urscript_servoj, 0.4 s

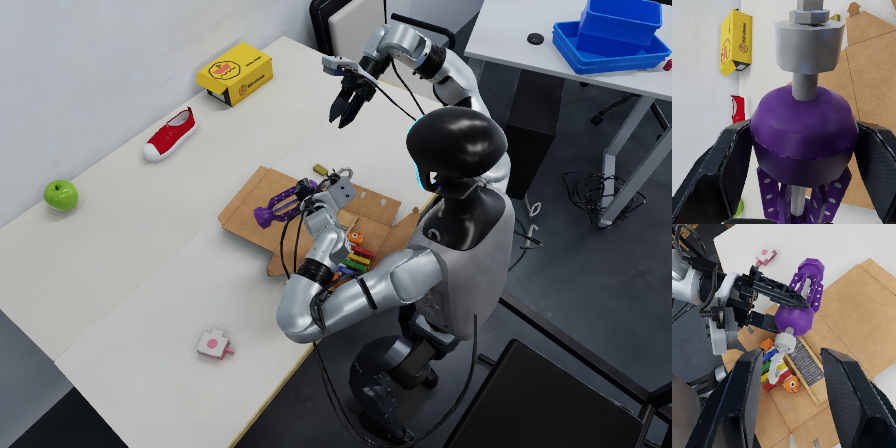R joints -123 -58 65 27 63 76 75, 304 -47 328, 6 77 -63, 88 -34 -33, 35. L joints -56 69 -37 -52 -10 54 -24, 303 50 190, 67 -55 -49, -60 -1 -80, 57. Camera -145 516 958, 37 -46 -81, -78 -63 0
servoj([-2.1533, -1.0141, 1.1334, 0.4656, 1.0947, 1.3234, 1.3152]) # right
rq_move(145) # right
servoj([-0.9803, 1.2088, -0.6503, -0.9056, -0.1766, 0.9363, -0.4214]) # left
rq_move(73) # left

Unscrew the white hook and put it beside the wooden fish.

servoj([-2.1366, -0.9590, 1.1693, 0.5047, 1.0886, 1.3631, 1.3212]) # right
rq_move(144) # right
servoj([-1.0892, 1.0591, -0.4887, -0.8110, -0.4387, 1.2392, -0.5496]) # left
rq_move(129) # left
